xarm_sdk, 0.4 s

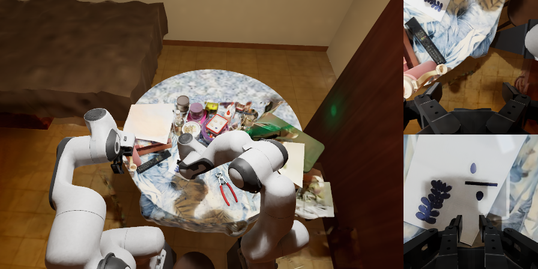R 439 68 48, 1 0 -100, -7 -100 0, 25. L 324 343 357, -4 0 -100, -100 -1 4, 85. Camera -126 4 1250, 56 -1 -83, -2 -100 0
right.set_servo_cartesian([439.4, 68.3, 48.4, 179.8, -0.3, -4.2])
right.set_gripper_position(250)
left.set_servo_cartesian([324.5, 343.3, 356.7, 177.6, 0.2, -89.4])
left.set_gripper_position(849)

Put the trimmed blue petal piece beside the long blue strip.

right.set_servo_cartesian([350.3, 72.9, 56.2, 179.6, 0.1, 4.6])
right.set_gripper_position(251)
